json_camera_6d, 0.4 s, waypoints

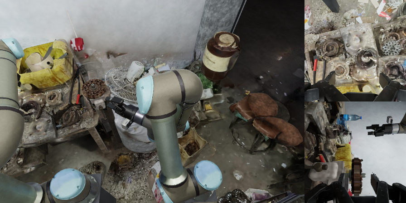R -225 2 954, -89 -38 26, 0 -56 -83, 56. L -688 -75 895, -2 49 87, -99 13 -9, 87. Camera 1002, 0 -56 -83
{"right": {"position": [-0.225, 0.002, 0.954], "rotation": [-0.465, 0.734, -0.494, -0.002, -0.559, -0.829], "gripper": 0.056}, "left": {"position": [-0.688, -0.075, 0.895], "rotation": [0.163, 0.860, -0.483, -0.986, 0.134, -0.094], "gripper": 0.087}}

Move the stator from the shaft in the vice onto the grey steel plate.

{"right": {"position": [-0.243, -0.006, 0.959], "rotation": [-0.465, 0.733, -0.496, 0.004, -0.558, -0.830], "gripper": 0.056}, "left": {"position": [-0.688, -0.074, 0.895], "rotation": [0.168, 0.859, -0.483, -0.986, 0.139, -0.095], "gripper": 0.088}}
